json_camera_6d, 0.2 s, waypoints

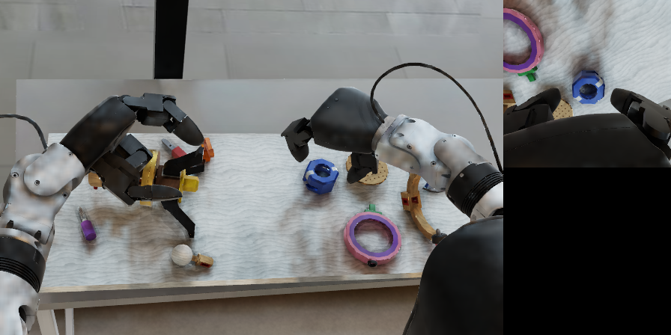R 101 -3 891, -12 62 78, -91 -38 16, 59, tips -24 63 126, -23 131 118, -53 60 56. L -72 -3 688, 88 40 26, 29 -88 38, 54, tips 5 50 129, 5 113 133, 42 40 58. Camera 780, 14 -61 -78
{"right": {"position": [0.101, -0.003, 0.891], "rotation": [-0.394, 0.689, -0.608, -0.911, -0.380, 0.161], "gripper": 0.059, "thumb": [-0.024, 0.063, 0.126], "index": [-0.023, 0.131, 0.118], "middle": [-0.053, 0.060, 0.056]}, "left": {"position": [-0.072, -0.003, 0.688], "rotation": [-0.374, 0.258, 0.891, 0.287, -0.881, 0.376], "gripper": 0.054, "thumb": [0.005, 0.050, 0.129], "index": [0.005, 0.113, 0.133], "middle": [0.042, 0.040, 0.058]}}

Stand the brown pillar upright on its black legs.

{"right": {"position": [0.100, -0.005, 0.890], "rotation": [-0.396, 0.688, -0.608, -0.909, -0.387, 0.155], "gripper": 0.065, "thumb": [-0.024, 0.063, 0.126], "index": [-0.023, 0.130, 0.118], "middle": [-0.053, 0.060, 0.056]}, "left": {"position": [-0.072, -0.003, 0.688], "rotation": [-0.374, 0.258, 0.891, 0.288, -0.881, 0.376], "gripper": 0.059, "thumb": [0.005, 0.051, 0.129], "index": [0.005, 0.112, 0.133], "middle": [0.042, 0.040, 0.058]}}
